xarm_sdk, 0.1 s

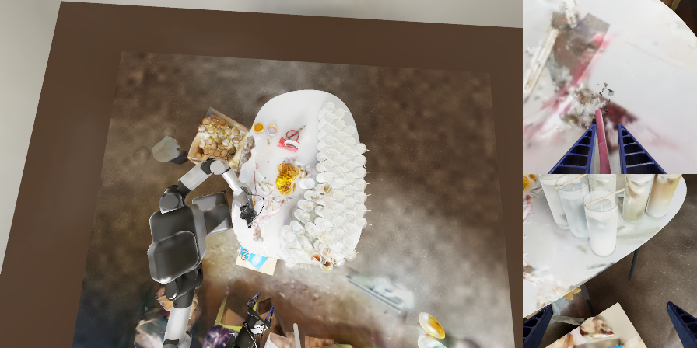R 348 -505 226, 71 42 -56, 52 -86 2, 103. L 331 -75 23, -6 -74 -67, -100 5 3, 22. Camera 469 153 1167, 2 9 -100, 97 -23 0
right.set_servo_cartesian([347.7, -504.8, 225.7, 178.0, -55.8, 32.7])
right.set_gripper_position(850)
left.set_servo_cartesian([330.8, -74.9, 23.3, 177.1, -47.9, -90.9])
left.set_gripper_position(179)

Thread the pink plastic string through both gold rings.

left.set_servo_cartesian([331.9, -74.0, 39.4, 177.4, -48.1, -91.3])
left.set_gripper_position(187)
